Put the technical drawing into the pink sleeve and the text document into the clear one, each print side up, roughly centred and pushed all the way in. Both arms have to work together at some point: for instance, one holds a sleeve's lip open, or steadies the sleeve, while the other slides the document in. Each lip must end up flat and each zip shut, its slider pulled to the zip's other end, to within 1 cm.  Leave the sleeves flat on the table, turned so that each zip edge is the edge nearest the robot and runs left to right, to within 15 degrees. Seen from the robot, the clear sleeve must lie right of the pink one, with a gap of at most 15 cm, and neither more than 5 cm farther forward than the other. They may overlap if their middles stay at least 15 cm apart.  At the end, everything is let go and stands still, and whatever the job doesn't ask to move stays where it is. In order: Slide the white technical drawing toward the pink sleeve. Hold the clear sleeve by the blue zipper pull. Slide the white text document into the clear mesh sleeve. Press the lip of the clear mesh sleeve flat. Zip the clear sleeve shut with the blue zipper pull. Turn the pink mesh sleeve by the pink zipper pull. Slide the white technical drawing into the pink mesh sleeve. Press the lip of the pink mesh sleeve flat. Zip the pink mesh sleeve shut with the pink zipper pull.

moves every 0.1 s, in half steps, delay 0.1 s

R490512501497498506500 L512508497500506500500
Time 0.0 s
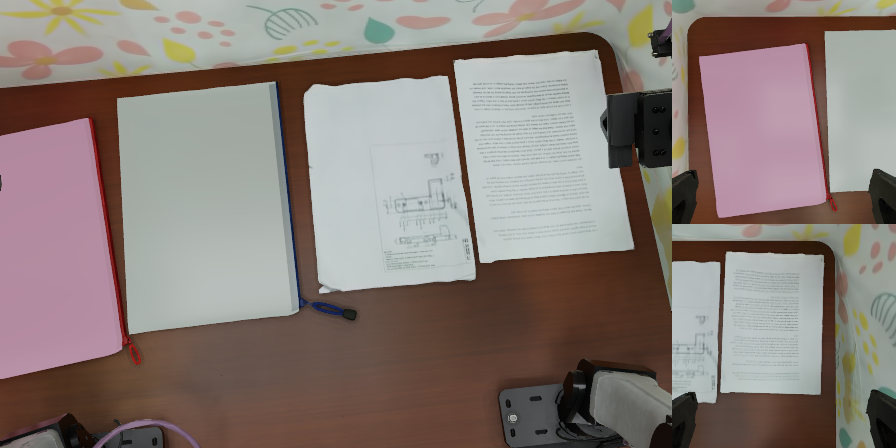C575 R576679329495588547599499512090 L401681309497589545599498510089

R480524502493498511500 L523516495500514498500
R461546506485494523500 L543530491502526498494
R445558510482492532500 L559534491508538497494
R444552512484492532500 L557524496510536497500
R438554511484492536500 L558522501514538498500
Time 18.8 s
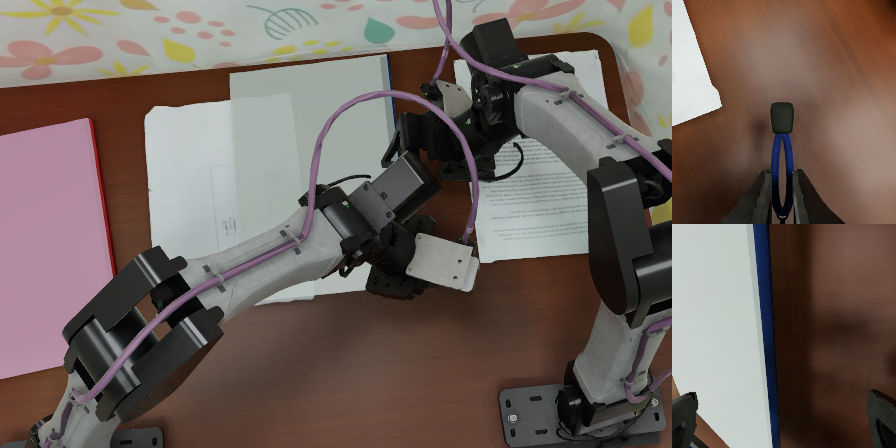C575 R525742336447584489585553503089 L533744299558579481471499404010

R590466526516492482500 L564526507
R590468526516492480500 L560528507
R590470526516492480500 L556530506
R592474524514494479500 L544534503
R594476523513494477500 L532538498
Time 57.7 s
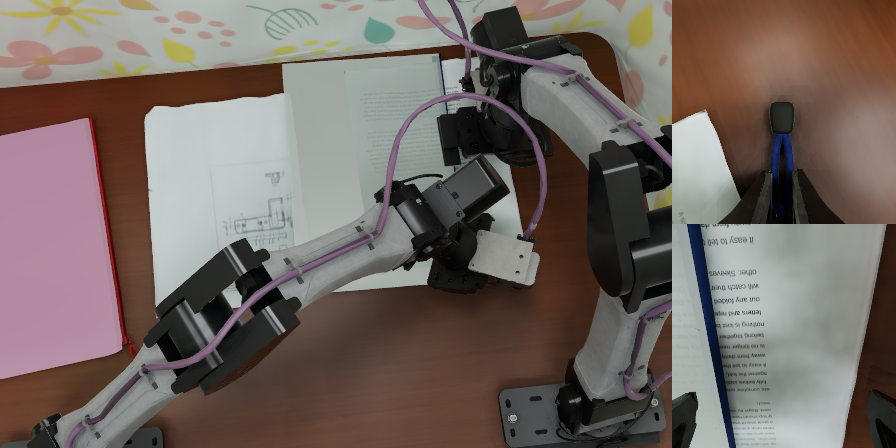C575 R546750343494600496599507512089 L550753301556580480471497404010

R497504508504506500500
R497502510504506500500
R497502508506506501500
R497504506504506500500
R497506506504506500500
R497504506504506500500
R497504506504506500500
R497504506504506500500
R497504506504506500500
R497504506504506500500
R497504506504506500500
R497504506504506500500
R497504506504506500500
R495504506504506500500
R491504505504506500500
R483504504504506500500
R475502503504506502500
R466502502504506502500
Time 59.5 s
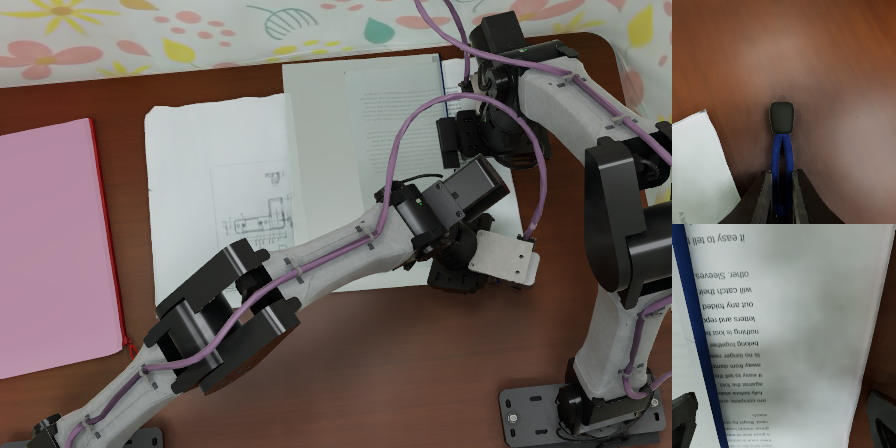C575 R546752343494600496599506511089 L550753301556580480471497404010

R456502501504504502500
R443502502504504504500
R438502499503504508500
R452492501500506516500
R464484500497508526500
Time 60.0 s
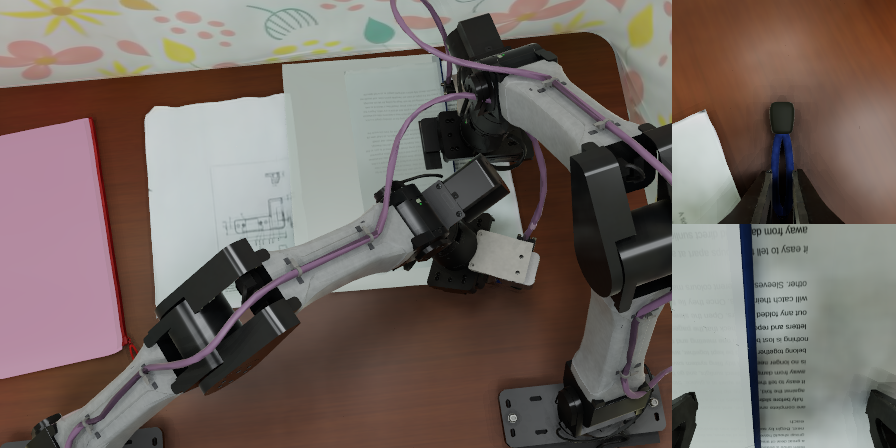C575 R539752343493600499599507512089 L550753301556580480471497404010

R482470500494506538500
R488458501494506554500
R496452500493504564500
R506450499495500566500
R510452497497498564500
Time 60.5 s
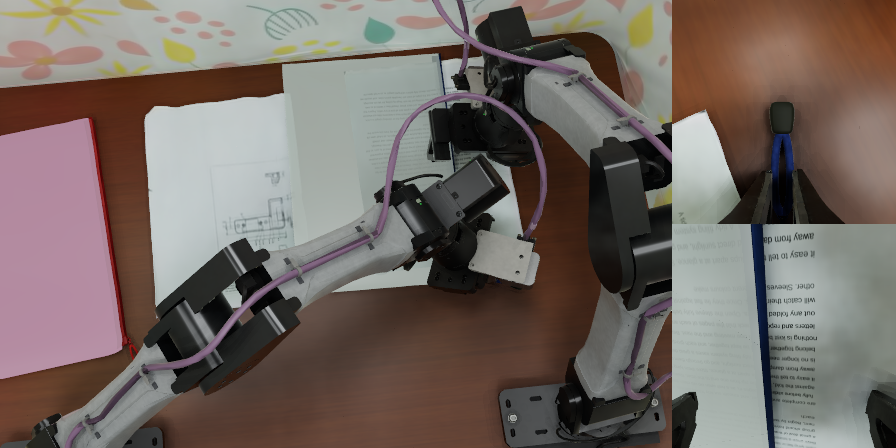C575 R540749344473596496596528507089 L550753301556580480471497404010

R512454497499496562500
R505454494499496562500
R495454493497494564500
R491456493497494566500
R491456493497496566500
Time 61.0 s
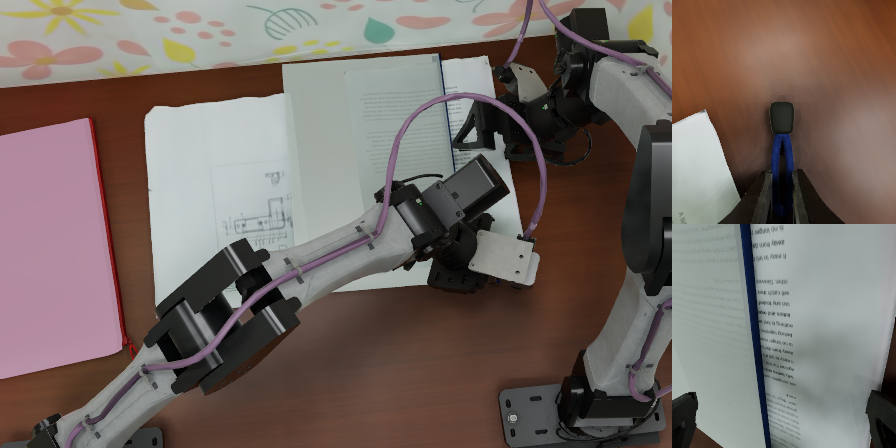C575 R547745344439579494579561505089 L550753301556580480471497404010

R492456495497496566500
R494458495497496564500
R494466495496496554500
R492474495499498544500
R491484493501498530500
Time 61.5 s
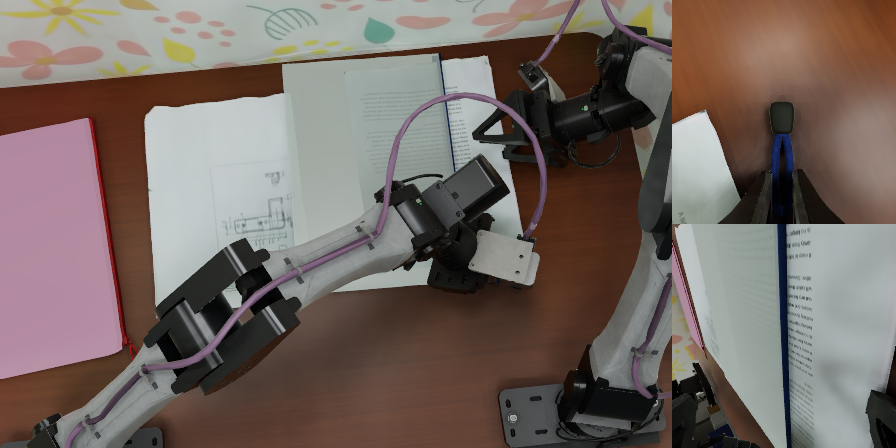C575 R549743345418556493556583503089 L550753301556580480471497404010

R491494495500498518500
R492498497499498508500
R496502498
R498504498
R500504498
